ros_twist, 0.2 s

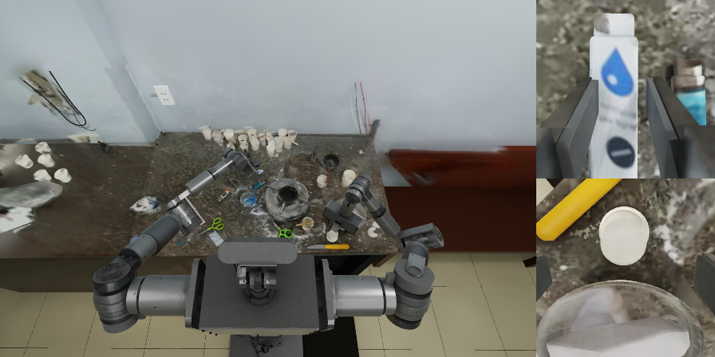R 339 -318 122, -1 0 -100, 60 80 0, 68. L 671 50 52, 24 -35 -91, -83 -55 0, 22. Camera -126 -24 1315, 52 1 -86, 0 -100 -1

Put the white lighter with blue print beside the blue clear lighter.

right_twist: {linear: {x: 0.000, y: 0.000, z: 0.000}, angular: {x: 0.00, y: 0.00, z: 0.00}}
right_gripper: {position: 0.068}
left_twist: {linear: {x: -0.008, y: -0.009, z: -0.028}, angular: {x: -0.01, y: -0.01, z: 0.05}}
left_gripper: {position: 0.000}
